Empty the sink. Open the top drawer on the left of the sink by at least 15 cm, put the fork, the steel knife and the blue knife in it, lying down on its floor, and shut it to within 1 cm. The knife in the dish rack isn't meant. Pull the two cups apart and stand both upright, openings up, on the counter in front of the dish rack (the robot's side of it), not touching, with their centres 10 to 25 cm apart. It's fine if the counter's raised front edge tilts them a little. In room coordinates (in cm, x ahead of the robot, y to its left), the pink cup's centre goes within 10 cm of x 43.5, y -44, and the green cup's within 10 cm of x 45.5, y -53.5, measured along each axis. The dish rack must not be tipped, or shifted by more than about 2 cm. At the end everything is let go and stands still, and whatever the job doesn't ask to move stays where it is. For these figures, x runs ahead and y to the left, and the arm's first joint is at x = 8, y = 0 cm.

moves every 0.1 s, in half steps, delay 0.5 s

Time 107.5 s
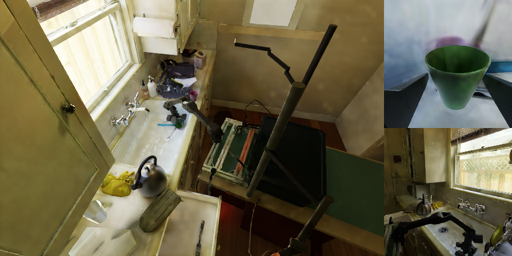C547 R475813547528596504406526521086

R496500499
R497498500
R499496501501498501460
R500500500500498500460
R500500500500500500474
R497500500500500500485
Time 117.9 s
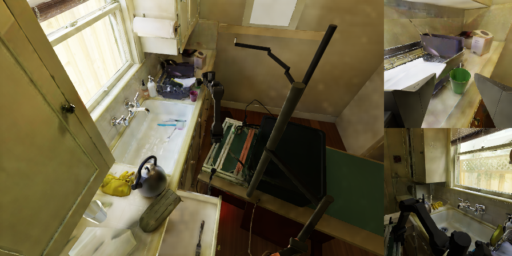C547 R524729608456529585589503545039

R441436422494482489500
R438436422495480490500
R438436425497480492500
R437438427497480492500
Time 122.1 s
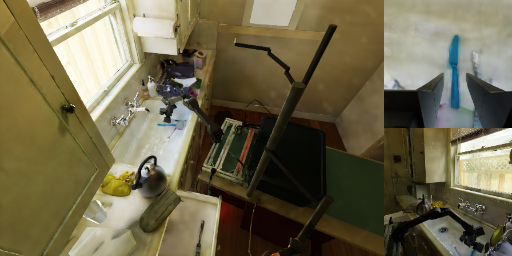C547 R446806546469595499504503600034

R502522504
R502558510
R503568511
R505540507
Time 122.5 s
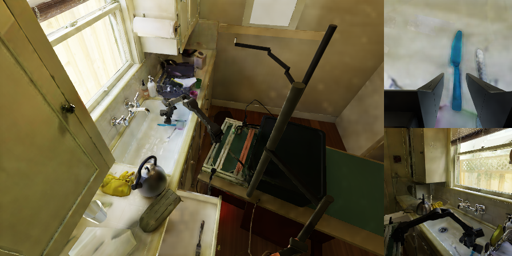C547 R446806546469595499504503600034

R500508503
hold
hold
hold
hold
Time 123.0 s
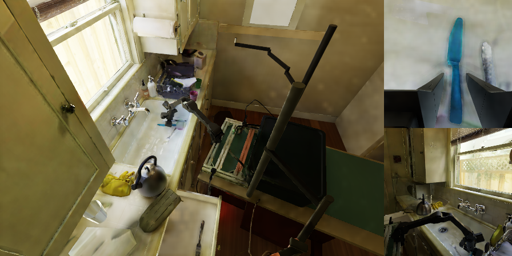C547 R447816548469595499504503600034

R499504501
R496506499
R496502499500500500466
R500504497500500500466
R501502499500500500481
R501502499500500500491
R501502499500500500491
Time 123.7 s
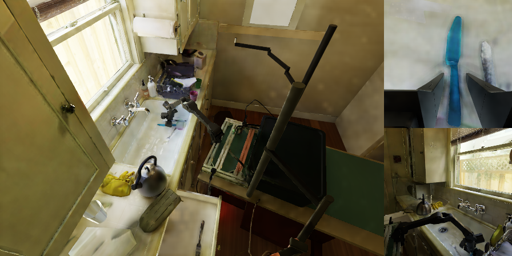C547 R447816548469595499504502600034

R501502499499500499491
R502480486
R504456474501498499491
R507442442503494497491
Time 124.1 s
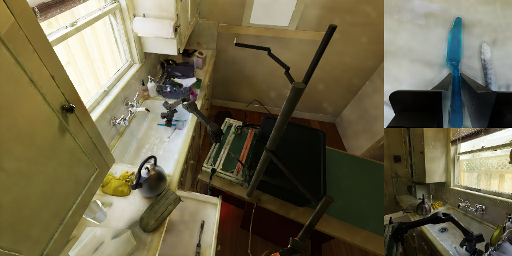C547 R447816548469595499504502600010

R509438416503494497491
R511438402503492497491
R514436404504492498491
R517434407504492498491
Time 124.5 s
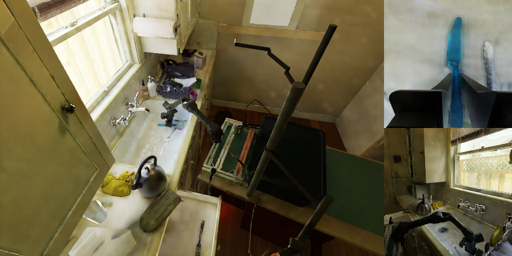C547 R448813545470595498503503600010

R518434406504492498491
R519436404503490500491
R521434406503488500491
R524436408503488500491
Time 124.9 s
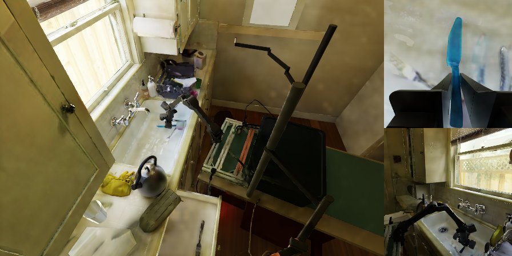C547 R449800528472596499497500600010

R525436407506488500491
R528436407504488501491
R530436408504486501491
R533436411504484501491
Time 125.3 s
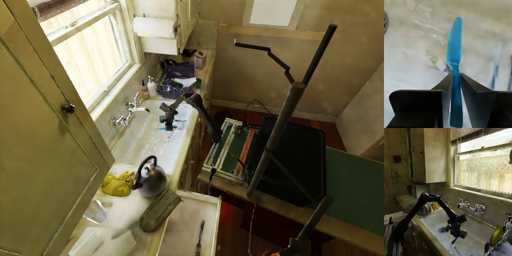C547 R453787509473596499490498599010

R534436409506484503491
R535436411506482503491
R538436410503482503491
R540436412503480503491
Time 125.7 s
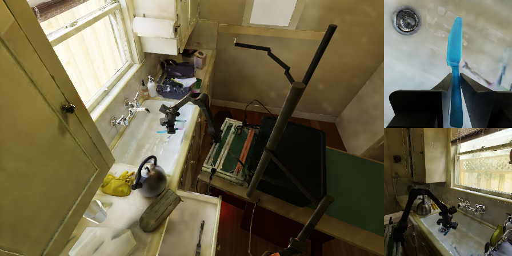C547 R459774490472596499481496598010

R541438413504478504491
R544438413504476504491
R545436411504474504491
R545436411502474504491
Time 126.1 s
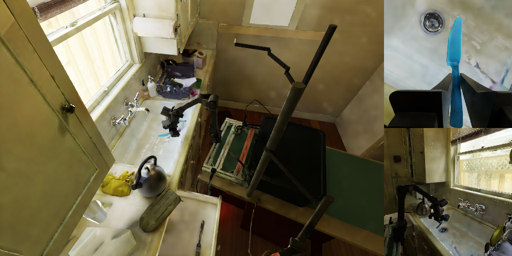C547 R465760472471596499469492595010

R545436414502472504491
R547436416503470506491
R548436417503470506491
R548436414500468506491
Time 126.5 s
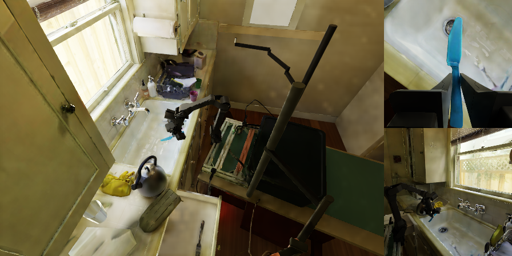C547 R474748454469595496454489588010

R550438416500468506491
R550436416500466506491
R551436417500466506491
R551436417499466507491
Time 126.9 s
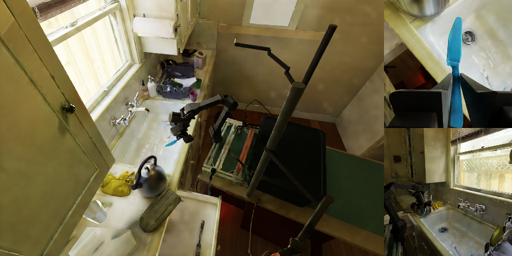C547 R483735436468594491437486576010

R551438417499468507491
R551436417497470506491
R551436417497470506491
R551436417499472504491
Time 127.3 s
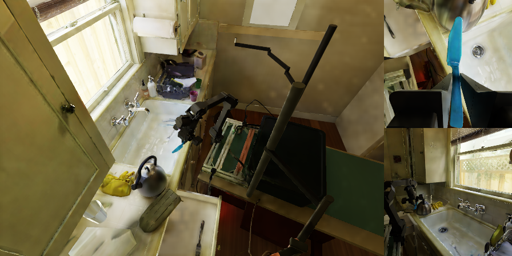C547 R493722419468593484421483559010

R551436417499472504491
R553436418497474503491
R553436418496476504491
R541450434497482503491
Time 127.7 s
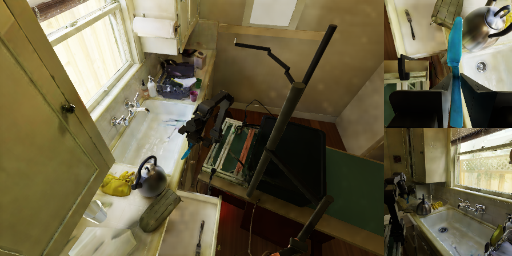C547 R503710401469592475411480540010

R532462450497488503491
R514478475499494501491
R505492491
hold
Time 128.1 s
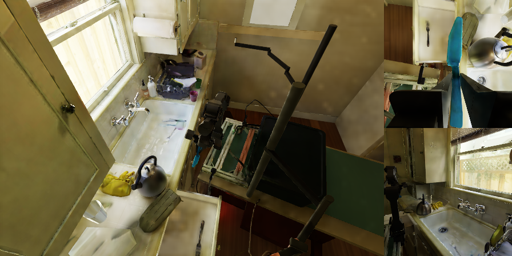C547 R514698384471591469405478523010

hold
hold
hold
R498502493
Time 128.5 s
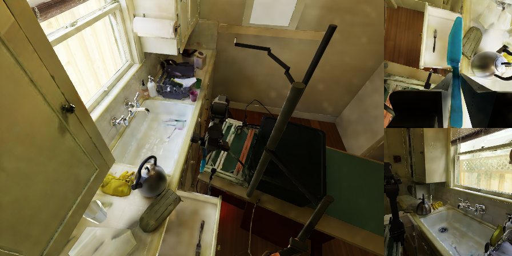C547 R518693377472590467404477518010

R493514472
R486532441
R480554412500500497491
R475578388501502496491
R471600374503502494491
R470624367503502494491
